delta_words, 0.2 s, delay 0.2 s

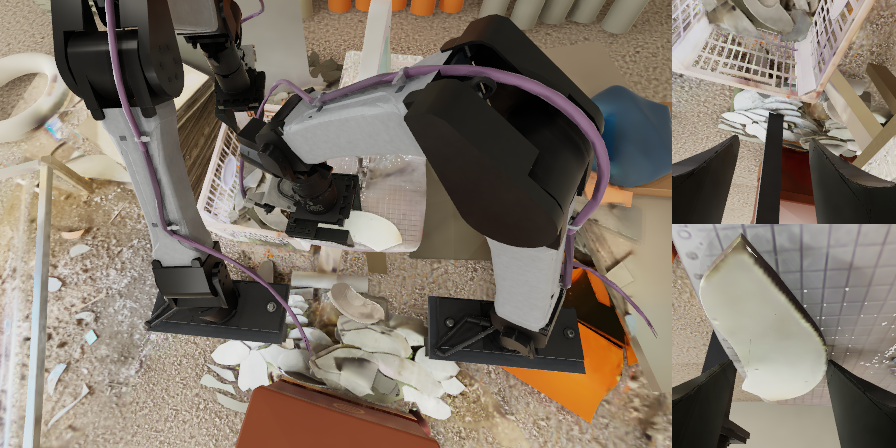R -5 554 232, 12 99 -4, 20 1 98, 68. L -226 588 489, -1 100 8, 100 0 5, 52. Camera 1073, -5 92 39, 100 5 0

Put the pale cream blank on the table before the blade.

R right 0 open 14 L right 0 tipaway 0 close 1
